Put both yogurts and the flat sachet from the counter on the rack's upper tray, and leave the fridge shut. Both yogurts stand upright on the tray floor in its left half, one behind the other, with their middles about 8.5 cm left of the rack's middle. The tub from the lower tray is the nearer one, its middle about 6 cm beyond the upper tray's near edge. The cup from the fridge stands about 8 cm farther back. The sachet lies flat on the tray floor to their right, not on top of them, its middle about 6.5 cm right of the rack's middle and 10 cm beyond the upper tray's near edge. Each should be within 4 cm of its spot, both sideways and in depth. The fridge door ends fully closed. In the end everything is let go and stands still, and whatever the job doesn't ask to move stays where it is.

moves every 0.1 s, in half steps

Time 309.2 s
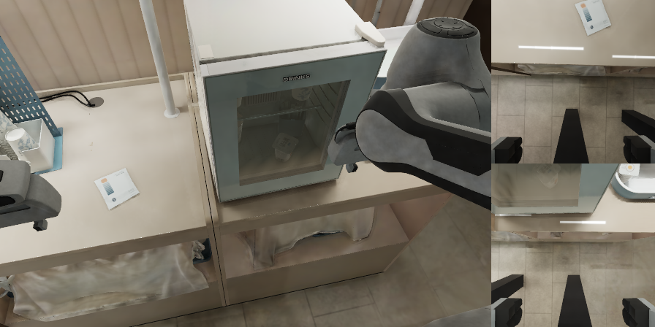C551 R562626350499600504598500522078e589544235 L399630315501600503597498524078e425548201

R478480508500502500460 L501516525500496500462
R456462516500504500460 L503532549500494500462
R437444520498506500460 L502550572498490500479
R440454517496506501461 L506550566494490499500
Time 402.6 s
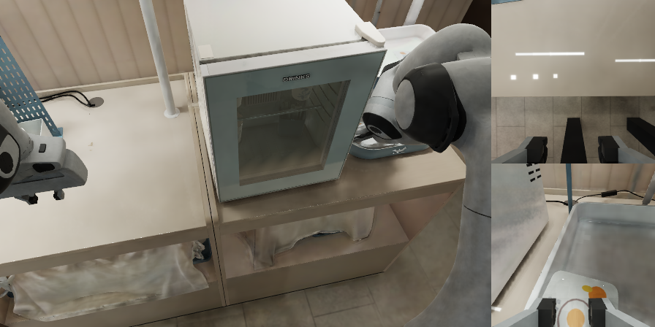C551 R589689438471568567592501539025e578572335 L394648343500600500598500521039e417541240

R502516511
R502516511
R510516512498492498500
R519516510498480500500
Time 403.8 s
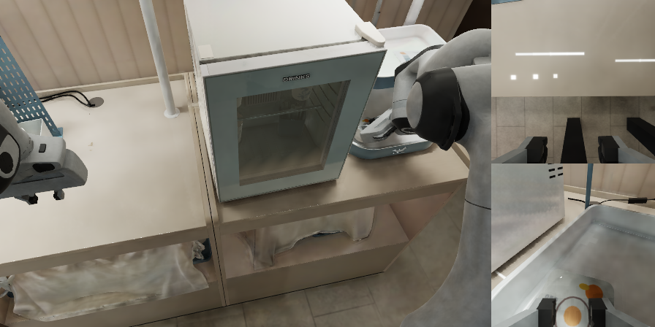C551 R599689442450568554572498569025e586576338 L394648343500600500598500521039e417541240

R541516498494462501500
R541516498494464501500
R531516498494474499500
R521518496494484499500
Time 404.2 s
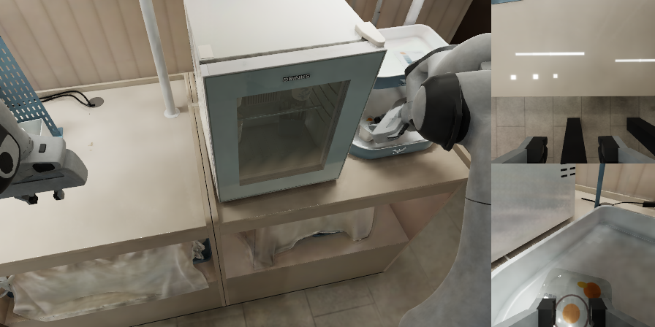C551 R603689444442567546562498579025e590579339 L394648343500600500598500521039e417541240

R512518492494490499500
R506518489494492499500
R507516487492494498500
R507516487492494498500
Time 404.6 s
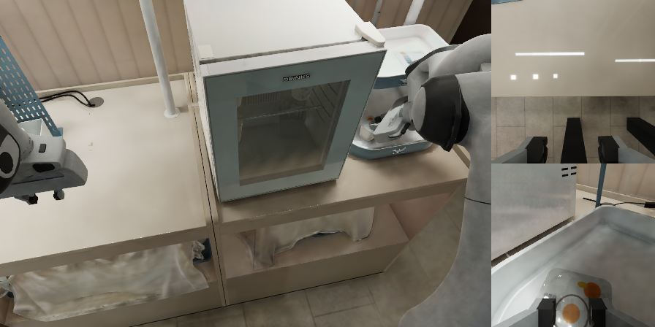C551 R604689444442568545560498580025e590580339 L394648343500600500598500521039e417541240

R507502485494496501500
R509486485
R512476480492504498500
R513464474491510496500
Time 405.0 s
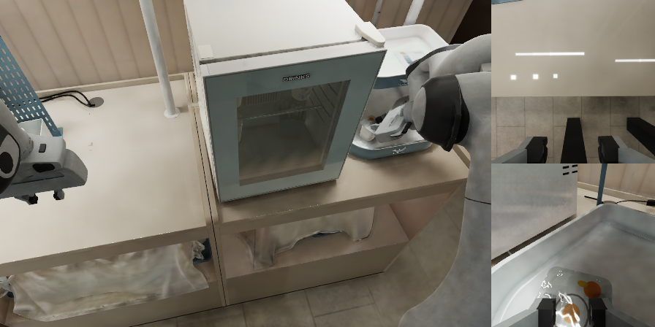C551 R605689443442569543560500580025e590580339 L394648343500600500598500521039e417541240

R515466464489522492500
R513468454486534489500
R504468446484538489500
R496466444485536491500
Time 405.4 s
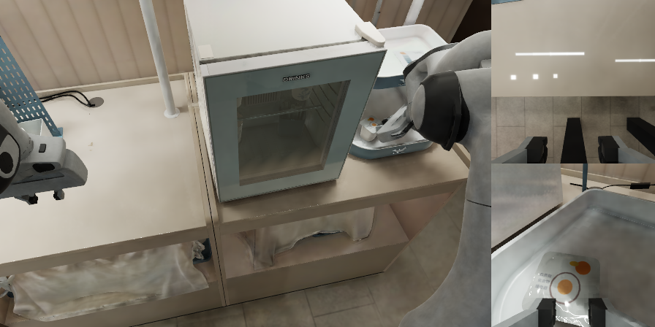C551 R609689441453576546570501571025e588577338 L394648343500600500598500521039e417541240

R494464448489532492500
R492466456494524497500
R494468458496522499500
R497470461496522499500
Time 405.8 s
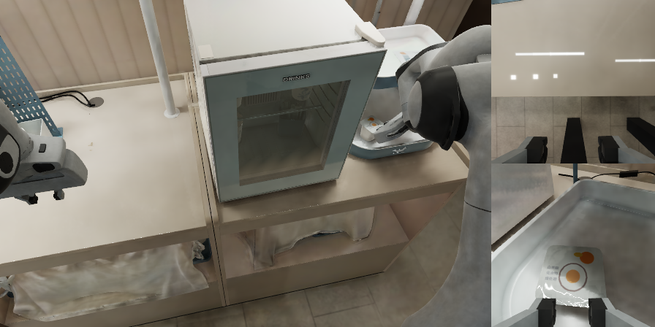C551 R609688437461579547577500563025e585574336 L394648343500600500598500521039e417541240

R500470459494524497500
R498470459494526497500
R493470464496520499500
R490470468498514502500
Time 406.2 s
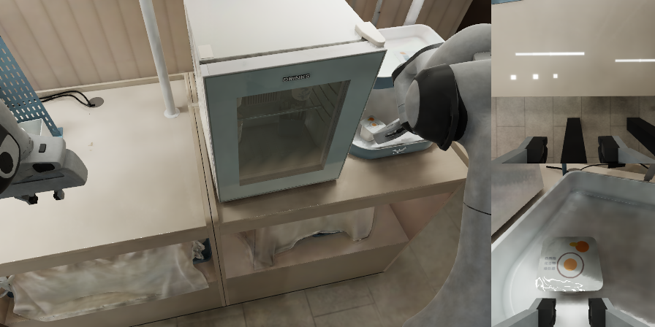C551 R611688435468582548583499556025e583572335 L394648343500600500598500521039e417541240

R489470471500510502500
R490470476501508504540
R490470476501508504540
R490472478501506504537
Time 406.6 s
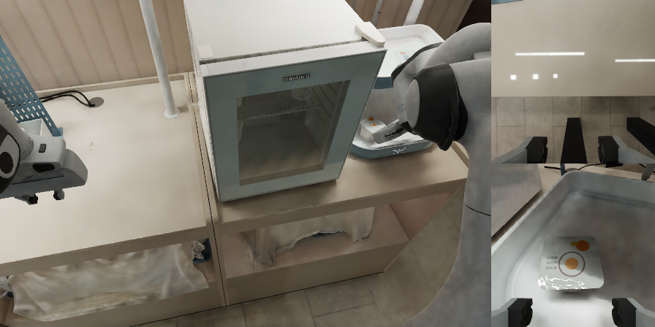C551 R610688434469582548584500555067e583571334 L394648343500600500598500521039e417541240

R490474478502504502516
R491480482500504502505
R494488487
R499498494
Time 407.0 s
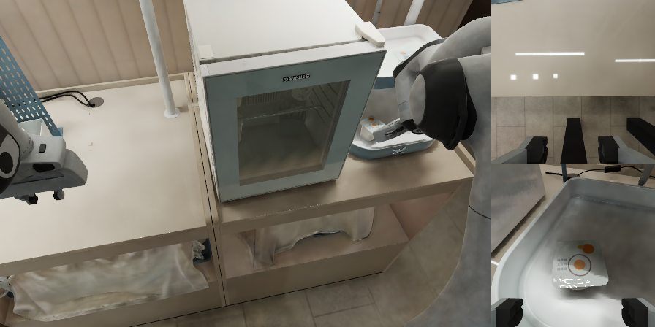C551 R609684432469581549585501553076e582568332 L394648343500600500598500521039e417541240

R502504498
R504508503
R503506507
R503506507
R503506507
R503506507
R503506507
R503506507
R503506507
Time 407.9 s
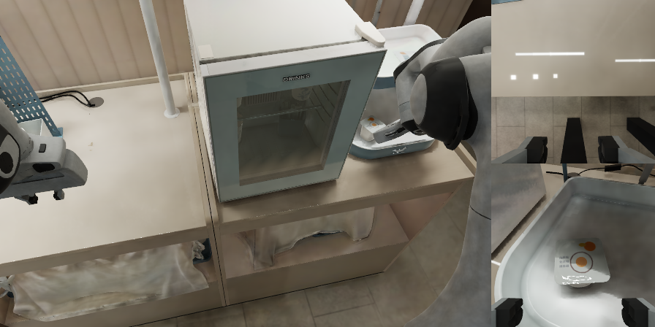C551 R609684431469582549585501553076e582567331 L394648343500600500598500521039e417541240

R502504509
R502502509
R501500506
R501500504
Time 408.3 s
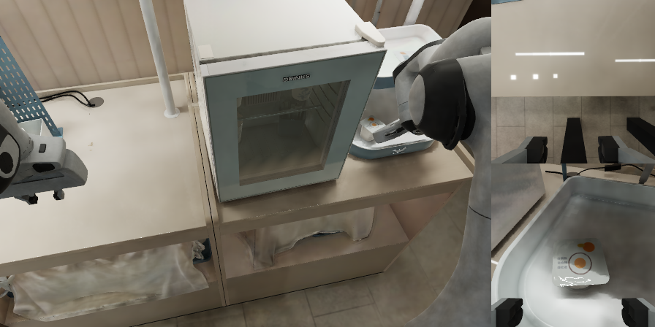C551 R609685432469582549585501553076e582568332 L394648343500600500598500521039e417541240

hold
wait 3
R502514513500494500500
R503530529498490498500
R501542529498490498500
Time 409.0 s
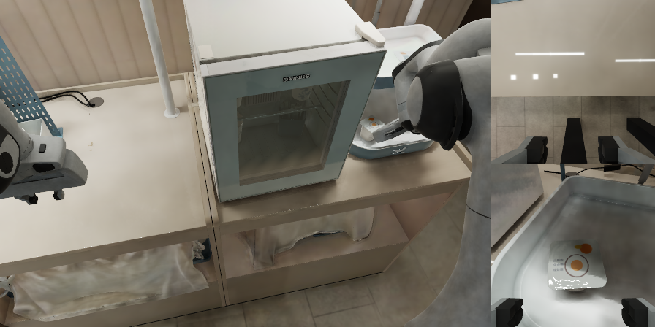C551 R610686434469582549585500553076e582570333 L394648343500600500598500521039e417541240

R500552522496490499500
R497554514496492499500
R496550509498492500500
R489536516500494500500
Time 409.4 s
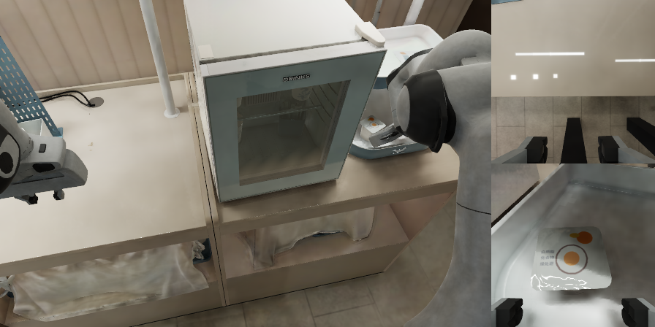C551 R610694436469583546584500554076e582576337 L394648343500600500598500521039e417541240

R483522523502494502500
R480512531
R477506534
R477504532
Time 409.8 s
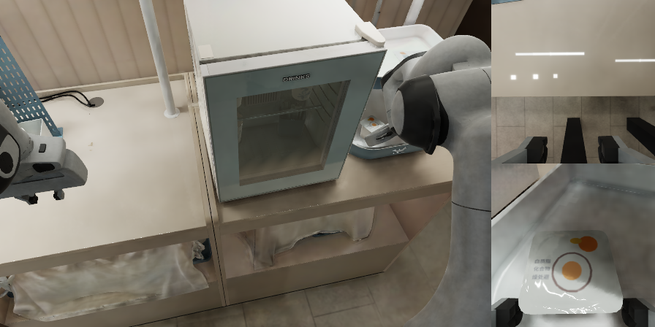C551 R607696439468583547583500556076e582579339 L394648343500600500598500521039e417541240

R480504529
R483504525
R487504516
R487502514
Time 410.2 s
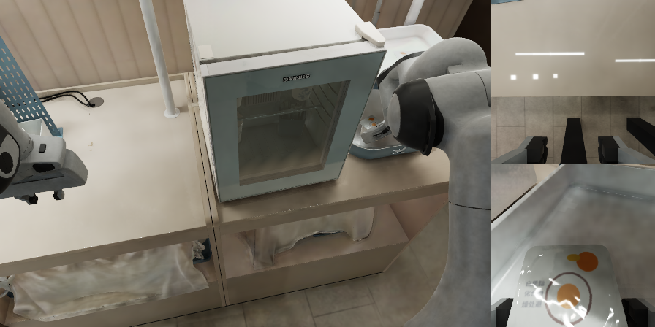C551 R606697443468582548583501555076e581581341 L394648343500600500598500521039e417541240

R485502513
R483502515
R482502517
R486502511
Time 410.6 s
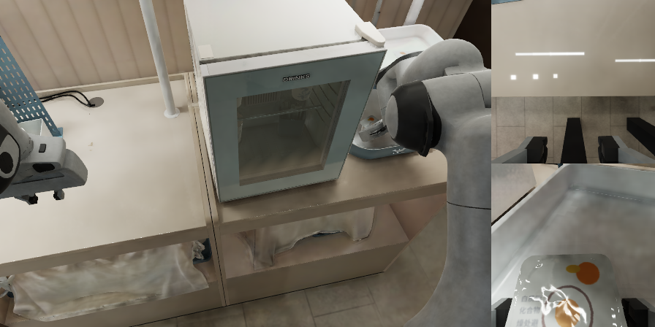C551 R604697445467581548583501555076e581583341 L394648343500600500598500521039e417541240

R491502506
R493502503
R494502501
R494500501
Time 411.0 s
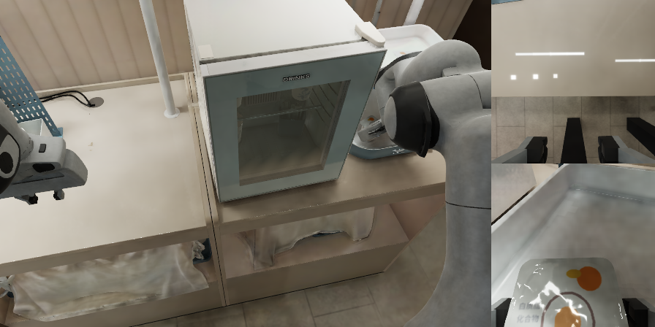C551 R604697445467582547583501556076e581583341 L394648343500600500598500521039e417541240

R494500501
R496500501
hold
hold
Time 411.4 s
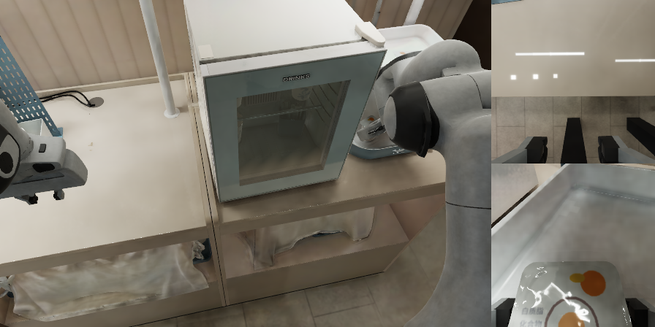C551 R603697446467582546582501557076e581583341 L394648343500600500598500521039e417541240

hold
hold
R500500500500500498495
R500500500500500498495
R500500500500500500493
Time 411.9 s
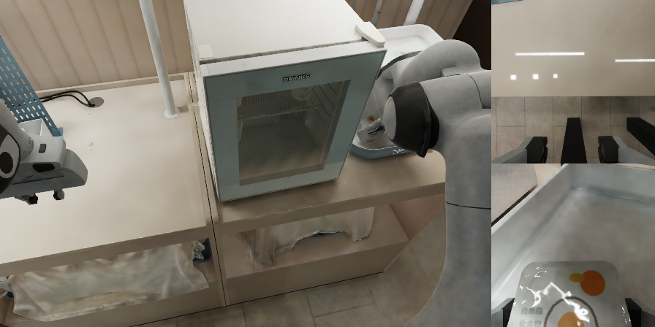C551 R603697446468582546582500557069e581583341 L394648343500600500598500521039e417541240

R500500498500500500493
R500500498500500500493
R500500498500500500493
R500500498500500500495
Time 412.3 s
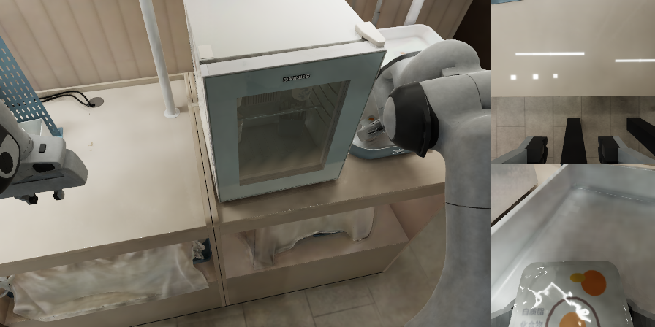C551 R603697446468582546582500557055e581583341 L394648343500600500598500521039e417541240

R500500498500500500493
R500500498500500500493
R500500498500500500495
R500500498500500500495
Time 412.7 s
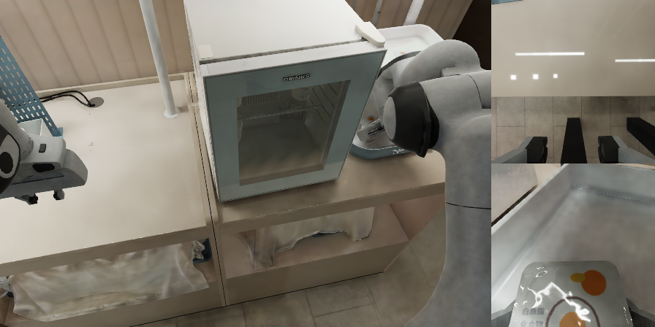C551 R603697446468582547582500557054e581583341 L394648343500600500598500521039e417541240

R500500498500500500506
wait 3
R507484485
R512468470
R528446452504506503500
R543422437505512505500
R559392424512522511500
